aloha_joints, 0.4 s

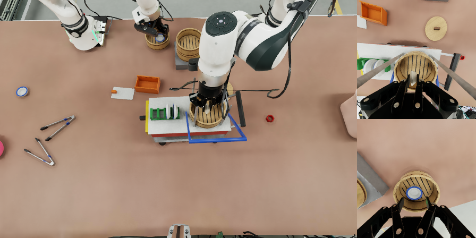R joints -8 -37 101 -148 77 130 55, -18 -103 62, -24 8 -97, -40 -92 3, 70. L joints -22 20 -21 -101 17 124 123, 531 119 253, 15 2 -99, -12 99 0, 23. Camera 829 27 933, -35 -2 -94, 0 100 -2
[-0.382, 0.340, -0.361, -1.763, 0.296, 2.165, 2.148, 0.26, -0.146, -0.643, 1.760, -2.582, 1.352, 2.276, 0.961, 0.78]

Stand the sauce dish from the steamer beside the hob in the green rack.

[-0.364, 0.269, -0.389, -1.672, 0.238, 2.003, 2.204, 0.00, -0.166, -0.654, 1.816, -2.589, 1.449, 2.320, 0.997, 0.78]
